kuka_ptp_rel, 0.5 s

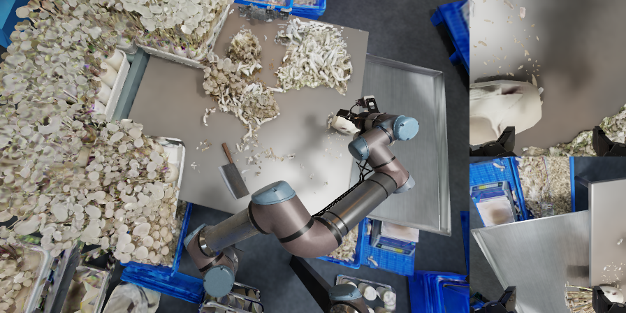R joints 45 -128 110 -94 -70 -41, 370 -358 428, 49 -1 -87, 0 100 -1, 87. L joints 55 -41 51 -112 -63 -31, 848 31 157, 41 27 -87, -5 96 27, 88. Camera 334 371 1026, 16 8 -98, 38 -92 -1

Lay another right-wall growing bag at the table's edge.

L: PTP_REL {A1 5.30, A2 -7.56, A3 11.32, A4 4.53, A5 4.32, A6 -16.23}
L: GRIP(87.6)
